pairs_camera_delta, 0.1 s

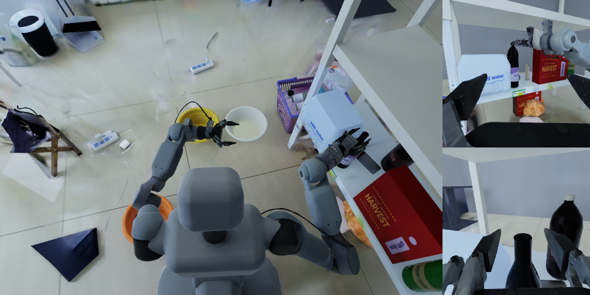R 599 -56 1123, 83 -49 27, 56 72 -41, 60. L 76 -64 1225, 96 3 -27, -17 85 -50, 101. Camera 1618, -1 -50 -86

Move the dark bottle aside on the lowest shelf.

R: position x=+9 y=+4 z=+18 rotation rx=-0.4 ry=-0.2 rz=+0.0 grip=+1 | L: position x=+0 y=+0 z=+0 rotation rx=-0.1 ry=-0.1 rz=+0.1
